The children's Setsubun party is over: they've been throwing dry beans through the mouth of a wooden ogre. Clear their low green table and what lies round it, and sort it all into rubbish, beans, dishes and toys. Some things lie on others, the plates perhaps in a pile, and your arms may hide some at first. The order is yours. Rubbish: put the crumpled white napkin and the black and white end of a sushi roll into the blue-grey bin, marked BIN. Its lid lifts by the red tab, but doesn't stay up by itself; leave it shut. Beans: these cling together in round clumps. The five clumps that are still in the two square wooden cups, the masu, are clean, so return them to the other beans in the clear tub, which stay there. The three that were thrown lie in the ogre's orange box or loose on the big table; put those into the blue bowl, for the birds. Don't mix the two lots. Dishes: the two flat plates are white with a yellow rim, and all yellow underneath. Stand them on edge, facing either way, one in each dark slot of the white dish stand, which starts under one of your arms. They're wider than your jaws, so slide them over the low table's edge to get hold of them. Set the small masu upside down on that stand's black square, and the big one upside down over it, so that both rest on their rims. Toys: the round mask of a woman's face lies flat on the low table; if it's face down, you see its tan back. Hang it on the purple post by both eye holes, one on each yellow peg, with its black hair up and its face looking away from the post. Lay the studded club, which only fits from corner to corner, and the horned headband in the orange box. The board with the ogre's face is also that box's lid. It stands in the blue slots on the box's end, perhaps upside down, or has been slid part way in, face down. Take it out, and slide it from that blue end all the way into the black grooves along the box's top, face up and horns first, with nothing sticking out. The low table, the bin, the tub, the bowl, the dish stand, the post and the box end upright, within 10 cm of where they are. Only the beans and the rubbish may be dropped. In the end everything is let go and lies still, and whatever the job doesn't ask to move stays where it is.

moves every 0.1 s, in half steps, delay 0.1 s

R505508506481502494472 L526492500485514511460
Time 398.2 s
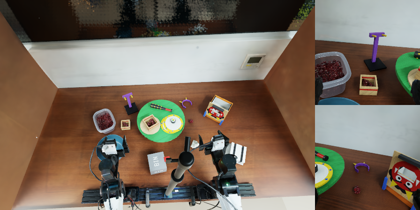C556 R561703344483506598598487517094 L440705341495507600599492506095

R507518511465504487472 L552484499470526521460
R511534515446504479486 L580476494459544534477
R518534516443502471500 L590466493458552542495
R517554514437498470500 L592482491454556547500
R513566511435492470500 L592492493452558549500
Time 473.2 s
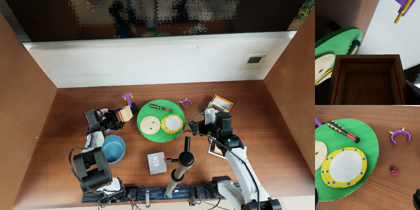C556 R543698360455556569589520542094 L451708377562536570475425561070

R333530494500428544500 L620506452517520514490
R334520492500430544500 L600502454517516510490
R344524485492436539500 L567496467515506509490
R354530482485442534500 L546490480515502507490
R376520486482454526500 L523496486509496505490
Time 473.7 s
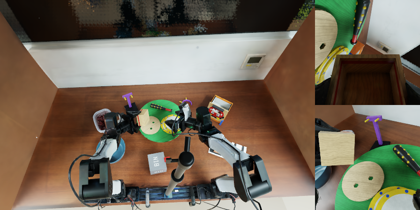C556 R509701365416532545554532578094 L474706370571530564490415551070

R393508490482464520500 L511506487502496504490
R422498487483474516500 L503510488498494504490
R443494489487482513500 L503510488
R469498489491490507500 L505510487
R483502490492494503500 L505508485
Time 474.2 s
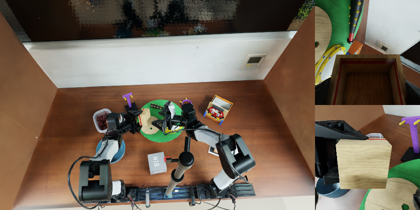C556 R491702365406523526534541585094 L476705370570529565491413549070

R493504493494496503500 L503506490
R495504492494496503500 L500504496
R495504492494496501500 L500504498
R495504494
R498504496
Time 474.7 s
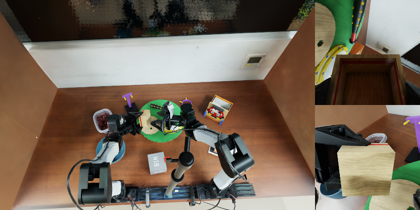C556 R490702364406523524532544584094 L476706369569530566491413549070

R498502498
hold
hold
hold
hold
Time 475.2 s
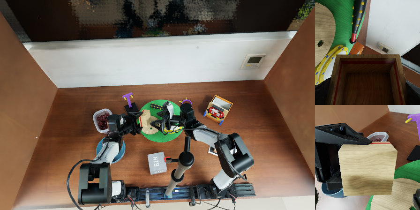C556 R490702364405523523531545584094 L476706369569530566491413549070

R481508508500496502500
R460516518498494502500
R451518517498492502500
R457510510498494502500
R467498507
R473494507502502504500
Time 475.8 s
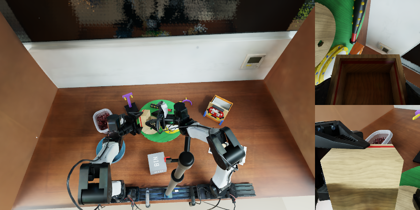C556 R482705366404523518527546585094 L476706369569530566491413549070

R484496506
R493500507
R501500510
R501500512502506500500
R501500510
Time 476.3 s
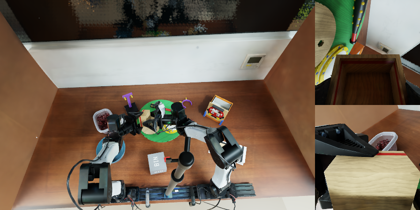C556 R479705365404521516524547585094 L476706369569530566491413549070

R501500510
R503500508
R503500506
hold
hold
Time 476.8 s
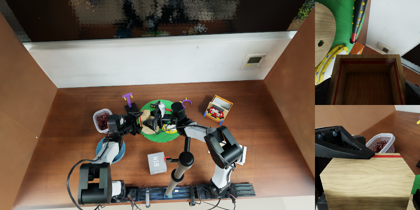C556 R479705366404521518526546585094 L476706369569530566491413549070

hold
hold
R500500500500500500460
R500500500500500500460
R500500500500498500460
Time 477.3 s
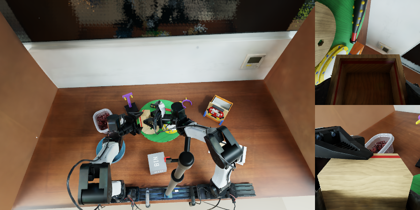C556 R479705367404522519527546585071 L476706369569530566491413549070

R500500498500498500460
R500500498500498500460
R500500498500498500460
hold
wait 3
L500500500500500500521
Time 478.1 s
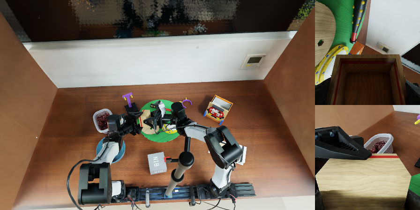C556 R479705367404522519527546585070 L476706369569530566491413549070

L500500500500500500521
L500500500500500500518
hold
hold
hold
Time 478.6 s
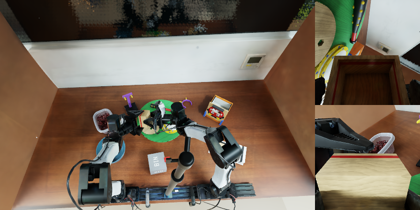C556 R479705367404522518526546585070 L476706369569530566491413549090

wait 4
R529492493506504497490 L483492488502498500500
R559484484509508493490 L467482475
R605488464520512478490 L455470468506496503500
R640490452533514463490 L449462471511496509500
R656502453544514452490 L451470469514498521500
R659514461549512445490 L453476470517498531500
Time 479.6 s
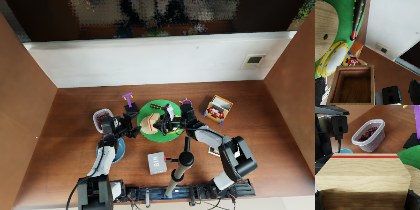C556 R496705360410536524537540584070 L470703363567532567490414550090

R661528464546510439490 L446472477523496548500
R664536466542508436490 L434466486526494560500
R664530468540506434490 L409456491524492580500
R662526470536502432490 L387454491519490597500
R663532464528498431490 L368452490512496607500
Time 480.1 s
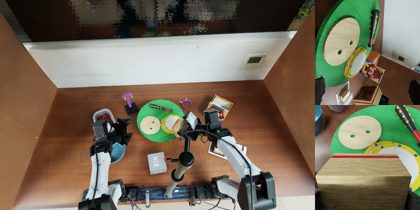C556 R530708351432562539554507584070 L460702353554550567513416552090

R663536464521496428490 L356454488503502612500
R666538466513492428490 L346448483497508615500
R668540466505488429490 L339446479491512617500
R665546462498486436490 L337440475489514616500
R659550459490482439490 L337438471485514612500
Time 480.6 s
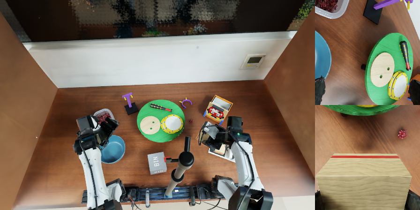C556 R564716342463584540555484582070 L436693346516576563559441555090

R634554451483480451490 L352446470483512598500
R612552449480480460490 L370452468480510586500
R584538456485480467490 L398466468479506570500
R565526466489482471490 L415472470479504558500
R538516476494486480490 L440480480486502540500
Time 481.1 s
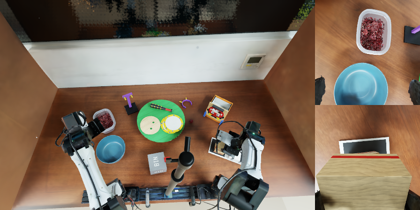C556 R588725334485594530544480587070 L415684341480579558583483553090

R521512484495492488490 L457482488490500525500
R509510489495496494490 L471484495496498516500
R505510489 L476484496497496512500
R503508492 L478484498499496510500
R503508492 L478484498499496508500
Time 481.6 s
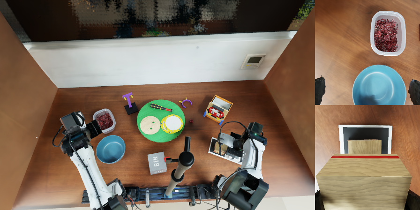C556 R591726333489595528538478590070 L411684339472579554586495551090

R501508492 L482488500499496506500
R499508494 L488494499
R497508494 L494500499
R497506494
R497506494
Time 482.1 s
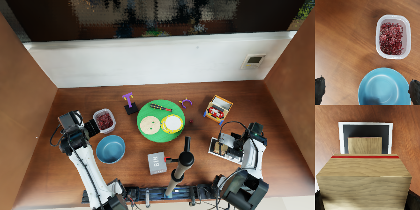C556 R592726332490596527538479590070 L408682339468578553585498553090

R498504496
R498504498
hold
hold
hold
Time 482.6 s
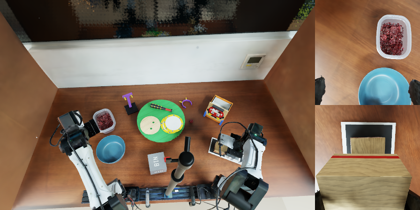C556 R591727331490596526538480590070 L408682338468579553585498553090

hold
R486514499498498504490
R474530497495498507490
R474536497495500509490
R480532502495502507490
R487524507
R487522509
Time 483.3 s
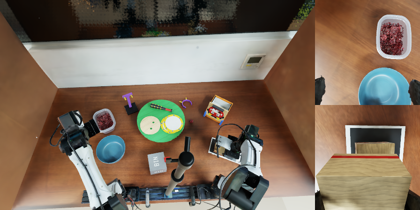C556 R589732331488596524538482591070 L408682338468579553585498553090

R492514517502502502490
R496506522506502499490
R498500518
R495500507
R492502503
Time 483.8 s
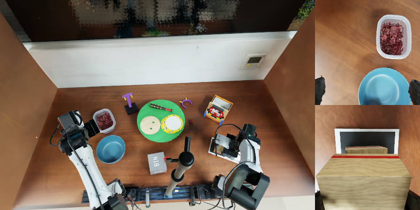C556 R589734334489596527538479590070 L408682338468579553585498553090

R492502503
R492500503
R494500501
R496500500
hold
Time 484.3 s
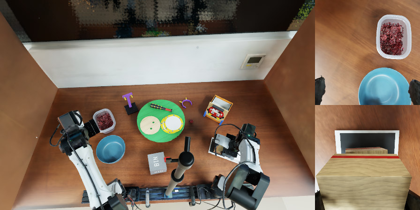C556 R589734335489596527539479590070 L408682338468579553585498553090

hold
hold
hold
R497500508
R495500515
R494498517
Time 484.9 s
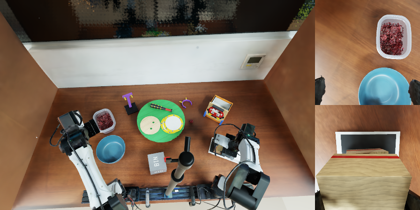C556 R588735335488596526539480590070 L408682338468579553585498553090

R496494518
R502492516
R505492514
R507492513
R509490511
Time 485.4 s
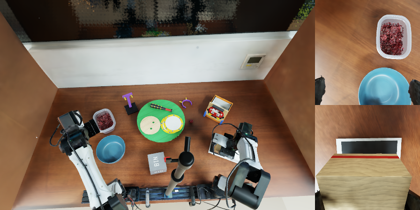C556 R586736336487596525539482590070 L408682338468579553585498553090

R509490511
R509490511
R509490511
R509490511
R507492507
R504496504
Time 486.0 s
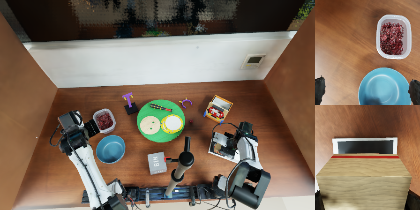C556 R587735337487596526539480590070 L408682338468579553585498553090

hold
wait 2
R497512494496500500490
R493526489492500503490
R493530489494500503490
R493532489494500503490
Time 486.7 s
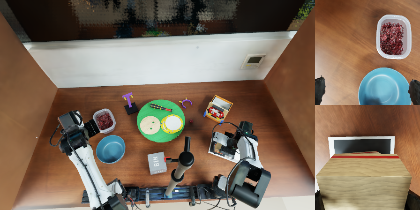C556 R588735338488596527539480590070 L408682338468579553585498553090

R491528493492498501490
R490526499488498499490
R488526499484498498490
R492520505481500494490
R497516506479502490490
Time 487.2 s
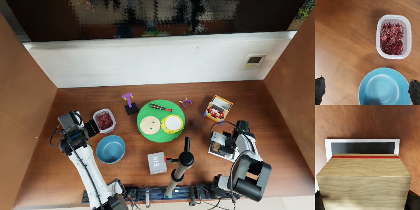C556 R587739339489597522537484592070 L408682338468579553585498553090

R498516504477502488490
R498518498475504488490
R500518496473504489490
R501518488477506488490
R504520482481506488490
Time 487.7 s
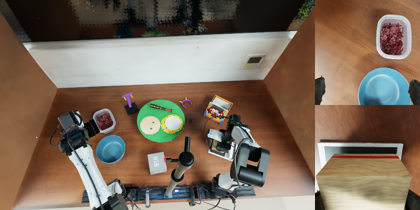C556 R586742342495600508536494593070 L408682338468579553585498553090

R504514480485504491490
R502510484489504495490
R501504488494502499490
R499504490
R497504490
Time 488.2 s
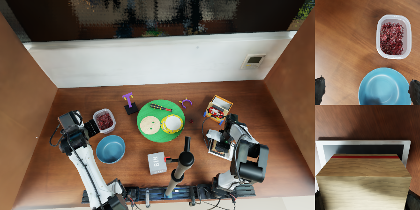C556 R587744341499600503538498592070 L408682338468579553585498553090

R497504490
R497502490
R497502492
R497502494
R498502496
R498502496
R500502496
R500502496
R500502496
R500502496
R500502496
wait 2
R500502496498500500520
